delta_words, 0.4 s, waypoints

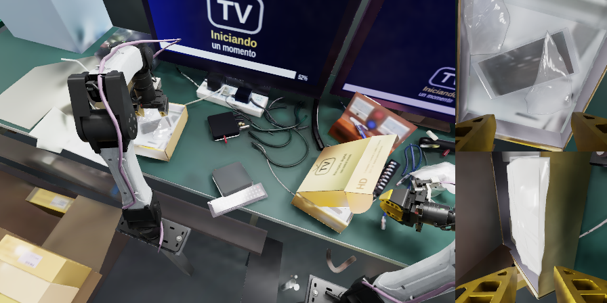R 435 650 265, -70 50 51, 40 87 -30, 27. L -256 620 570, -6 100 5, 100 5 4, 58. Camera 750, 0 83 56, 100 0 0

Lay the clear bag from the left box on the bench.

R right 1 tipaway 0 close 1 L right 14 down 18 near 1 ccw 4 tipright 3 open 1
